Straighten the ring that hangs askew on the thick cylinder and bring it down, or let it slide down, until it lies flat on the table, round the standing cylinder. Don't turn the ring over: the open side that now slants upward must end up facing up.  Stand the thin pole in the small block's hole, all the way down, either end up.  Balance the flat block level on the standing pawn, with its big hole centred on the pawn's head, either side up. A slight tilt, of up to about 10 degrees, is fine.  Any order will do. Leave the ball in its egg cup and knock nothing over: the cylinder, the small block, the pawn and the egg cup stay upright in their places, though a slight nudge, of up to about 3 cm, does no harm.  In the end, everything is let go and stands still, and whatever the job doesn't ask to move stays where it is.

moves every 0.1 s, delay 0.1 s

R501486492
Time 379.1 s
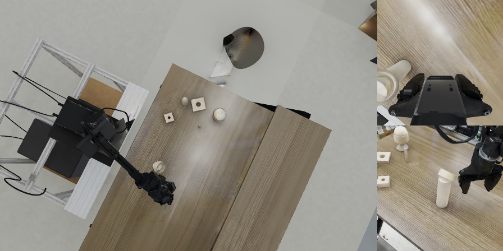C585 R480834228505600505461497592050

R502473484499501500500
R502466483497509501500
R500464487497516501500
R499467502498517502500
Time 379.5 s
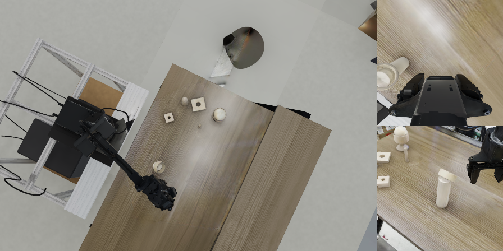C585 R481824224504600504468498595050

R498469511498516502500
R491477521499516503500
R485485527501517505500
R481490529501518505500
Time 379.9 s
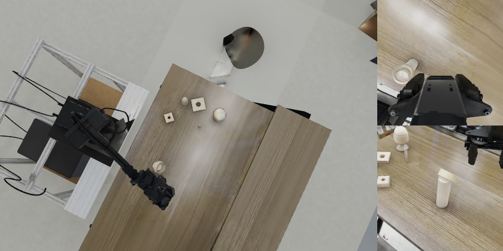C585 R478812228502600500495500600050

R481492529500518504500
R481493530499517504500
R483495528500516503500
R490498518500509502500
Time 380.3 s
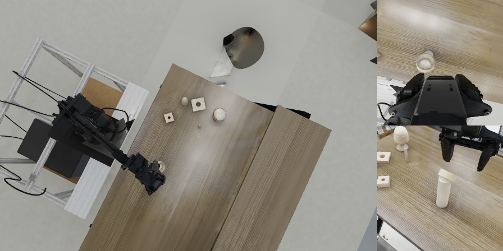C585 R470809239497600500522500598050

R490501515500508503500
R489503516501510503500
R489503516501508503500
R492503514501507502500
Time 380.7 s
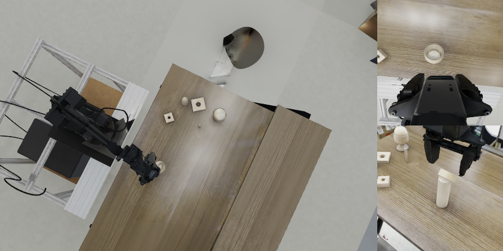C585 R466809246495600501536501593050

R495502509501504502500
R497504505
R498507504500501500500
R497509504
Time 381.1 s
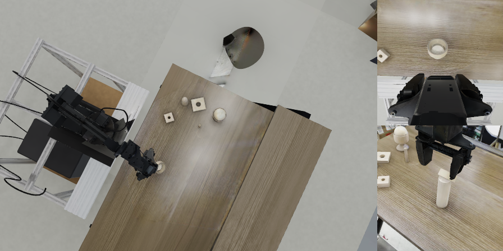C585 R465810249493600502540501592050

R498508503499501499500
R499508503
R499507503500502500500
R499505503
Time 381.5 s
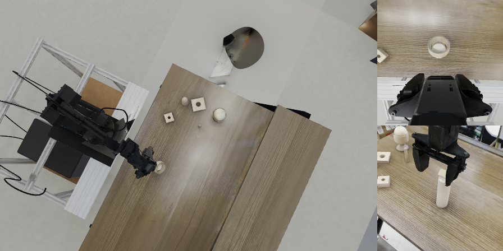C585 R464813250494600502541501591050

R500502501
R500501501
hold
R511505497
R520508494501501498500
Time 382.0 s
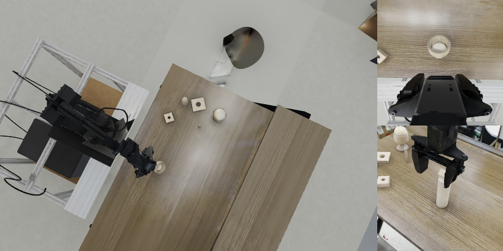C585 R464814250494600501542501591050

R522512494
R519514494
R516513496
R513511497
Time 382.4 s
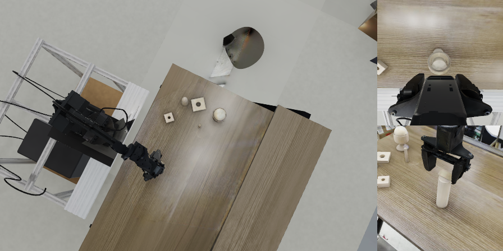C585 R470818247495600500542502591050

R510510498
R508509499
R508507499
R506506499
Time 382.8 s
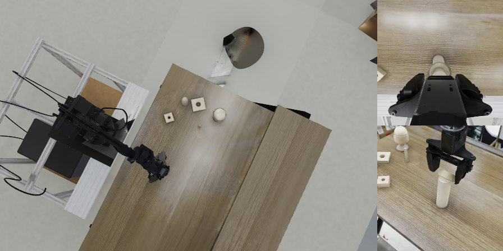C585 R473821246495600501542502591050

R505507500
R505508500
R505508500
R504506501
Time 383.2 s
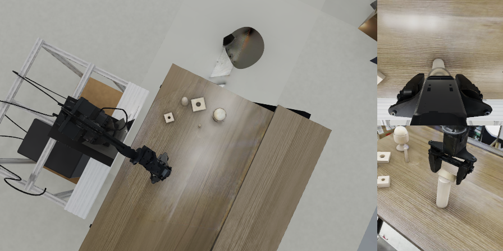C585 R475823245495600500542502591050

R503503501
R503502501
R503502501
R502502501
R502502501
R503502501
R503501501
R502502501
R502502501
R502502501
R502502501
R502502501
R502502501502501500460
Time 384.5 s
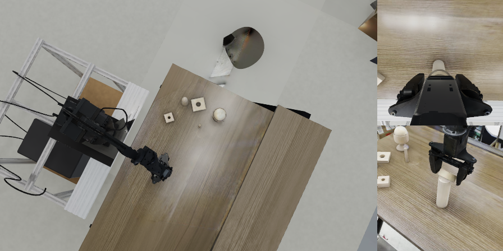C585 R475823245495600501542502591050

R502502501502501500460
R502502501501501500462
R501502501501501500462
R501502501501501500462
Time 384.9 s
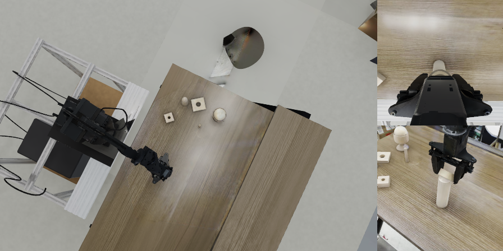C585 R475823245495600501542501591039

R498498501500501497490
R494495500499502494490
R495495500497502489490
R494496501495501486490
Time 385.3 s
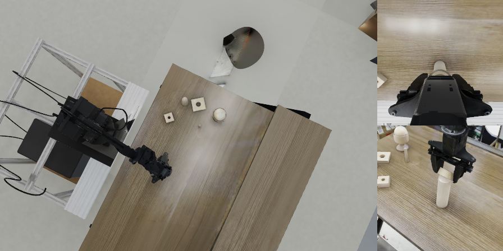C585 R475822246501600499543500590039

R494497501493500484490
R495498502492501482490
R495500502492501482490
R494501501492501483490
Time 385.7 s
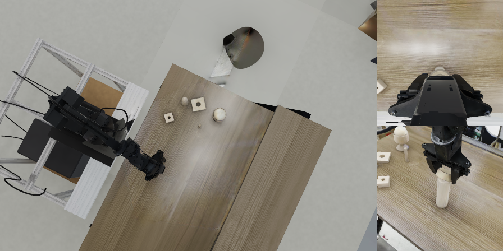C585 R474822246524596489543500590039

R494502501493501483490
R496502500493502483490
R496504498492502484490
R496505498492502485490
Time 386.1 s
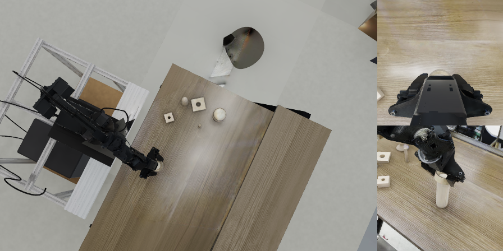C585 R474822246548585479543499590039

R496508498496503491490
R497509498499502496490
R498509499500501497490
R498507499
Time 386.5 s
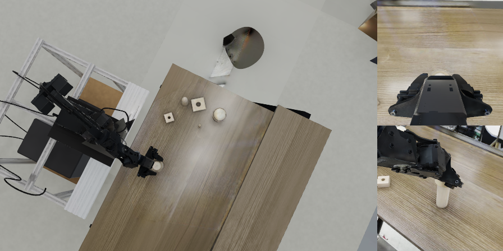C585 R474824246560575473543499590039

R499509500
R502508501500500501490
R502508503
R501506503
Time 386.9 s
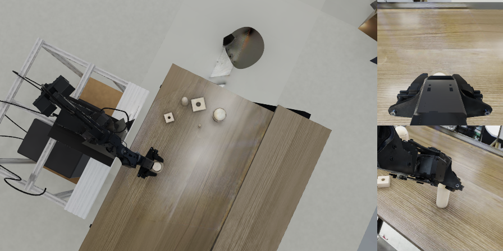C585 R474825245560574471544499590039

R500505502
R499504501
R499504501
R499503500
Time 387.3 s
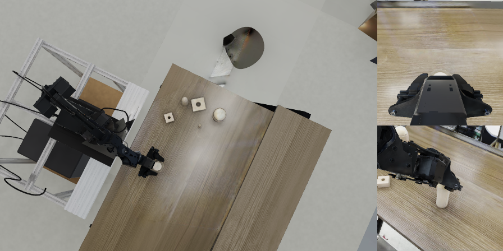C585 R474826246560574471544499590039

R499503501
R499503501
R499503501
R499503501
R499503501
R499503501
R499503501
R499503501
R499503501502500501514
R498504501502501502512
R499501501502501500510
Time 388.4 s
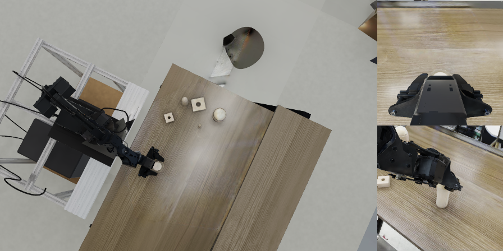C585 R474826246560574471544499590039

R500497502501500498500
R500491499
R500486497499501499500
R498479497
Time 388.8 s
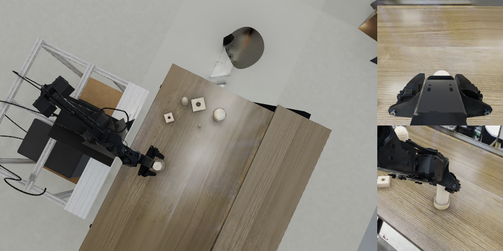C585 R474825247559576473543498590049

R496477499
R497485499
R499493498
hold
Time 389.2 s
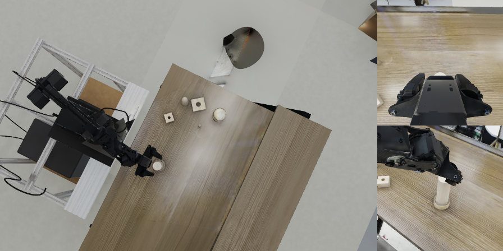C585 R473819247560574471544499590049

hold
R508496511502500502480
R517492523502499504480
R519492523500494502488
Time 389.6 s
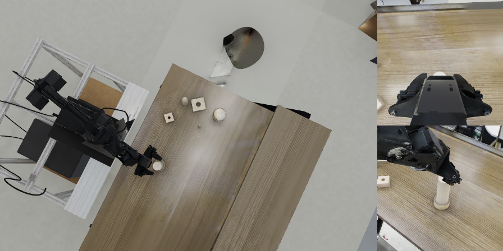C585 R473818248557576470549498587036

R520496526502494504500
R521499528503499508500
R526500534503497509500
R525504535503496510500
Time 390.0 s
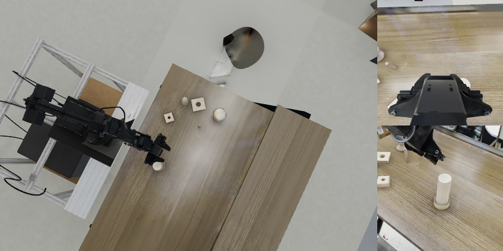C585 R481815257554580472548498588030

R524506533503497509500
R525507533503497508500
R516506523502497506500
R515510522501498506500
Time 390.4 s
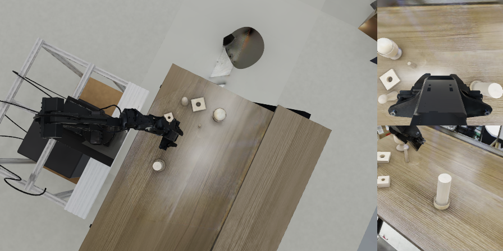C585 R491816269546586478546498589030

R518513524502500507500
R522516530503499508500
R513513520502499506500
R511516517503499505500
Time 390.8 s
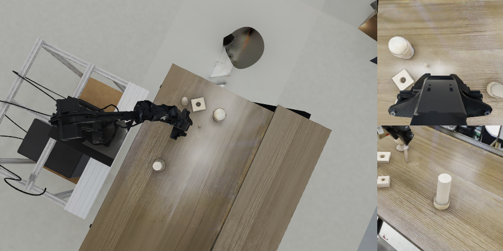C585 R498819277541589480546499589030

R513519517504500505500
R514520517504500504500
R510518515504500504500
R505515507502501503500
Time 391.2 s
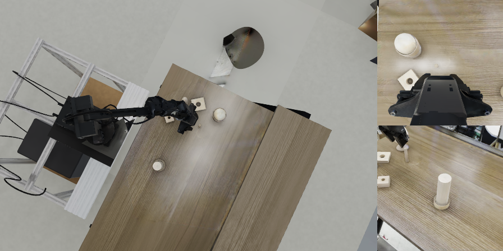C585 R502825282536592483545499589030

R502514501
R500512498
R499512498500501502500
R499511497
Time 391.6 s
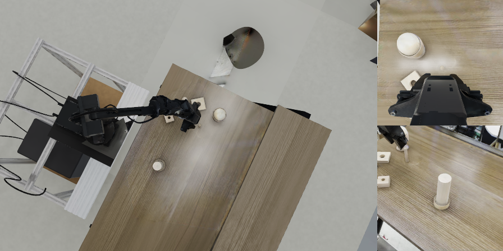C585 R504828284535592485546497589030

R498511496
R498511495499501503500
R498511496499501503500
R498509497
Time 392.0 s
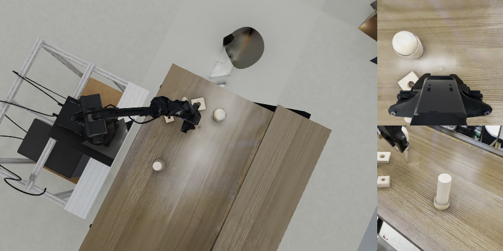C585 R504830283534593484546498589030

R499504498
R499504498
R499504499
R499504499
R499504498
R498504499
R499504499
R499504499
R499504499
R499504499
R499504498
R499504498
R499503499
R499503500
